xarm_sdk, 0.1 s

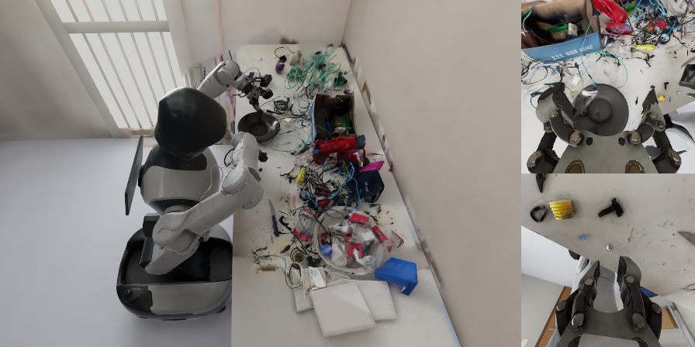R 236 129 57, -1 1 -100, 60 -80 -1, 30. L 355 445 241, 74 -31 -59, -39 -92 -2, 121. Camera 270 -693 1184, 3 61 -80, 100 -4 0
right.set_servo_cartesian([235.8, 129.2, 57.1, -179.2, 0.3, 37.2])
right.set_gripper_position(214)
left.set_servo_cartesian([354.9, 444.8, 240.7, -178.2, -53.6, -24.6])
left.set_gripper_position(850)

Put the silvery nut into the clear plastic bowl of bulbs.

right.set_servo_cartesian([237.8, 132.0, 56.0, -179.8, -0.2, 37.2])
right.set_gripper_position(212)
